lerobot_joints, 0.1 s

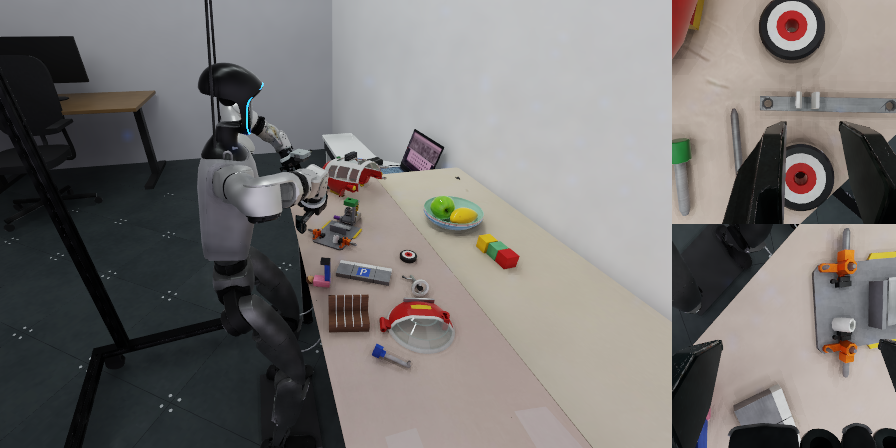R joints -98 -97 88 -40 27 -4 57, 180 -93 130, 0 42 -91, 70 65 30, 81. L joints -54 116 -87 -3 -66 0 -43, 204 303 58, 37 -35 -86, -69 -72 0, 28. Camera 69 -845 587, 20 83 -53, 97 -23 0
{"right_j1.pos": -98.3, "right_j2.pos": -96.6, "right_j3.pos": 88.2, "right_j4.pos": -40.5, "right_j5.pos": 26.5, "right_j6.pos": -3.6, "right_j7.pos": 57.4, "right_grip.pos": 99, "left_j1.pos": -54.0, "left_j2.pos": 116.1, "left_j3.pos": -86.9, "left_j4.pos": -3.0, "left_j5.pos": -65.6, "left_j6.pos": -0.1, "left_j7.pos": -43.4, "left_grip.pos": 34}

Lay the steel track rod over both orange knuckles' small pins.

{"right_j1.pos": -98.3, "right_j2.pos": -96.6, "right_j3.pos": 88.2, "right_j4.pos": -40.5, "right_j5.pos": 26.5, "right_j6.pos": -3.6, "right_j7.pos": 57.4, "right_grip.pos": 100, "left_j1.pos": -54.0, "left_j2.pos": 116.2, "left_j3.pos": -87.0, "left_j4.pos": -3.0, "left_j5.pos": -65.6, "left_j6.pos": -0.2, "left_j7.pos": -43.4, "left_grip.pos": 35}
